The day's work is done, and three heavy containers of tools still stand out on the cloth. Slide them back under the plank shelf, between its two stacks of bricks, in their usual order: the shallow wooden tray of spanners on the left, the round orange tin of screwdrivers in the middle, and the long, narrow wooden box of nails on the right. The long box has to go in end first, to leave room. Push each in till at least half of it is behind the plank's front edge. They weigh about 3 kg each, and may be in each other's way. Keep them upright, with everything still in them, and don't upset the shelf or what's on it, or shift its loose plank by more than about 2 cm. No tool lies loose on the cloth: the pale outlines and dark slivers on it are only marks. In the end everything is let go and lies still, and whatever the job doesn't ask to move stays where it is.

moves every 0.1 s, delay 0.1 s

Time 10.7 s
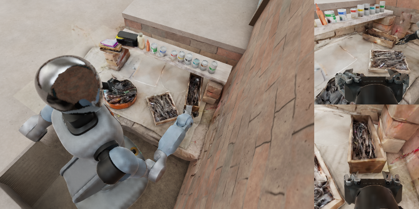C559 R574806420533570563593486466073e497753298 L448759442576557532538501408104e339726343

R502502506 Le486486509
R503501509 Le481482511
R503500512501501500500e512495504 L499503498
R502499512e514494503
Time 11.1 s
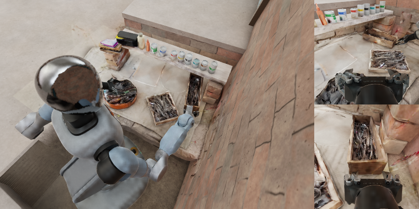C559 R575807423532569565594487468073e498752298 L448759442575557532538502408104e335722345

R504499510 Le485484511
R500500500 L500500500
R500500500 L500500500500500500500
L502497502
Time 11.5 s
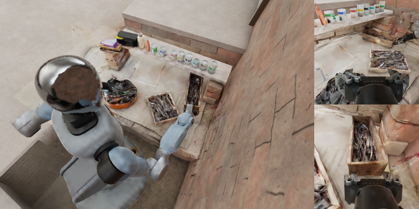C559 R575807423532569565594486468073e499751299 L448759442576557532538502407104e333719347

R501500502 L502498502
R501498502
R501498502 Le504505497
R501499502 Le504505497
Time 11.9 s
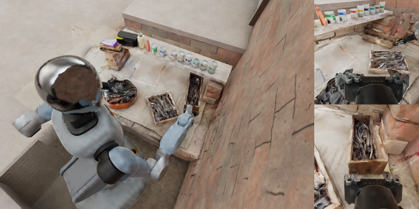C559 R575808423532569565594486468073e499752299 L448758442576557532538501407104e333720347

L500497502
hold
hold
hold
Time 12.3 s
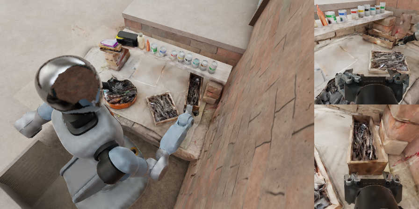C559 R575808423533569565594486468073e499752299 L448758442576556532538501408104e334721346

hold
hold
hold
R499498500500499501513
R499498501500498501513
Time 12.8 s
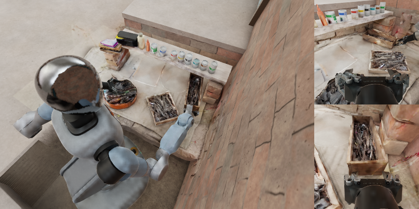C559 R575808424533569565594486468073e499751299 L448758442576556532538501408104e334721346

R502499503499498500510
R502500504499498500500e514494497
R501500504e514494496
R500499505
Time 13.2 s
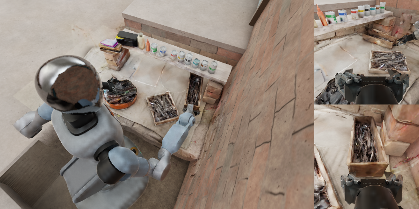C559 R575807425530569565594488470086e502750299 L448758442576556532538501408104e334721346

R500499508
R500498510501500500500
R499496510
R499495511e510495502
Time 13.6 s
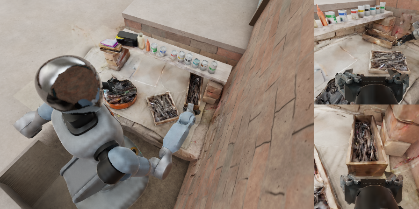C559 R576808426530570565595487470087e505749300 L448758442576556532538501408104e334721346

R500495512502501500500e513493502
R501496513
R502496513
R501496513
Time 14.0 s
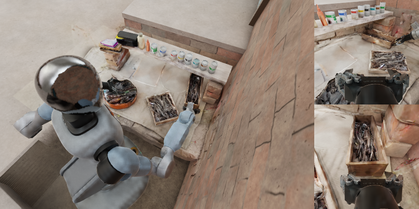C559 R576808429530570565594488469087e508747301 L448758442576556532538501408104e334721346

R501496514501500500500
R501496514e511492507
R501496514e513491506
R502495512501500500500
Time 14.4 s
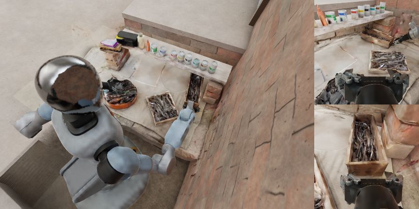C559 R576809432530570564594489468088e509746304 L448758442576556532538501408104e334721346

R502495513
R502494514
R502494515e510492508
R501494514e512491506
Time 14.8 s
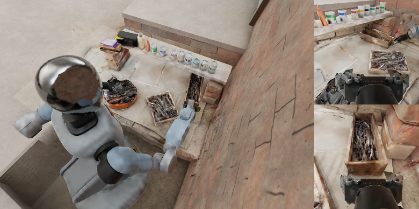C559 R577810434530571564594489468088e511744305 L448758442576556532538501408104e334721346

R499494512e511492503
R501495510
R500496508
R500496507
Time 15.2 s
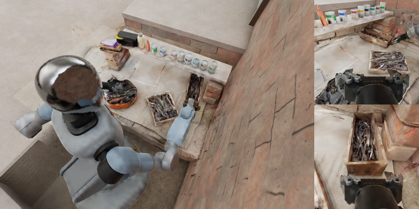C559 R577810436530571564594489467088e514742306 L448758442576556532538501408104e334721346

R500500500500500500500
R500500500
hold
hold
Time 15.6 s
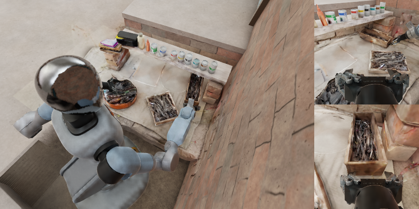C559 R577810436530571564594489467087e514742307 L448758442576556532538501408104e334721346

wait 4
R498497497 L499501500
R497495493 L497502500499499501500
R495493487499497500500 L493505500498499502500e488485507
R494493483498494500500e516494476 L491506500498498502500e484479508
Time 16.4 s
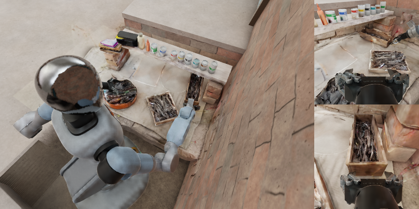C559 R576808435530571564594489468087e515742304 L448758442575557532539501408104e333720346

R493491485496488500500e527484478 L485510498497498504500
R493491487494484499500 L483512497496497505500
R496488489494483499500 L480513498496497505500
R494490488493482499500 L479513499495496505500e485475505
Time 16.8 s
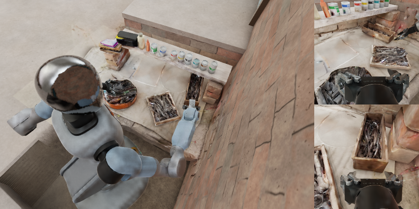C559 R573804429518574564598489486087e524736297 L442762442571562532542499409104e329714348

R495490488493482498500 L477514499494496505500e482470509
R495491488493482498500 L476516497495497507500
R495492488493482499500e524470502 L476516498495496506500
R495491488493482498500e522470505 L478514499495496505500e489477506
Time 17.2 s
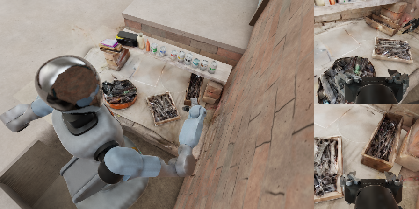C559 R568800425501580560598488514087e534726297 L434767441565569531547496412104e324705349

R496491488493482498500 L477514499495495506500e487472510
R493492488493482498500 L475516498495496507500
R493493488493483498500 L477515497495497506500
R491494489494482498500 L477514499495496505500e491477510
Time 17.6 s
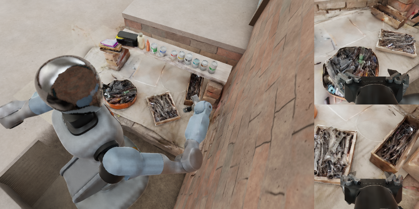C559 R565795421488585551590488541087e541716300 L425772441558576530553493415104e321698351

R490495489494482498500 L478514498495496505500e490473514
R489497489494482497500 L475515498495496507500
R488499490494482497500 L476515498495496506500
R486501490494482497500 L477513499495496506500e493478514
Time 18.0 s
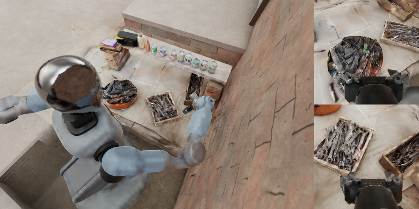C559 R560793418480589541578489562087e543709304 L417777440551581528557491419104e319691354

R487504490494482497500 L477514499495496506500e492473519
R488506491494484498500 L478513498496497506500
R493505494496490499500 L484510499497498504500
R496505495497491498500 L487507500497498503500e496480515
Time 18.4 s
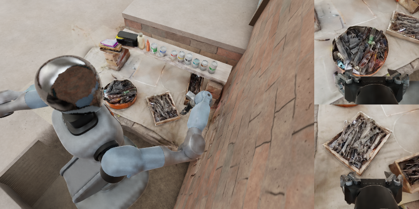C559 R553794414474593527558493581087e543705311 L409782439543587524563491423104e317684359

R495507493497490498500 L488507500497498502500e495475520
R493506495497491499500 L487508499498499503500
R496505495497494499500 L489506499499499503500
R498504496498495499500 L492504499499499502500e498481516
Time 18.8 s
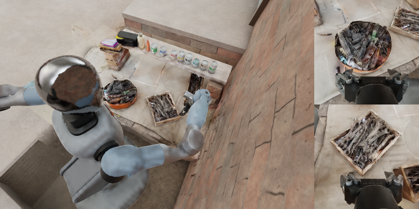C559 R550796413472594521547494588087e542704315 L405785439540589523564490424104e315678364

R498505497498495499500 L493504499498499502500e498475522
R498505496498495499500e500492508 L491506499498499503500
R497505496498494499500e501490508 L492505500
R500504496498495498500 L494504499499499501500e501481517
